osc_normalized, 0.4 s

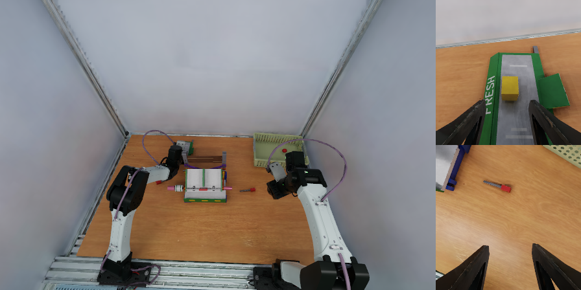R 289 -287 199, 30 15 -94, 43 -90 -1, 45. L 580 176 48, 86 5 -50, -3 -99 -14, 46. Camera -51 -64 895, 63 2 -77, 3 -100 0

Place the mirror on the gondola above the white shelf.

[0.005, -0.002, 0.000, -0.006, -0.007, -0.005, 0.00, 0.035, 0.004, -0.019, 0.000, 0.000, 0.000, 0.01]
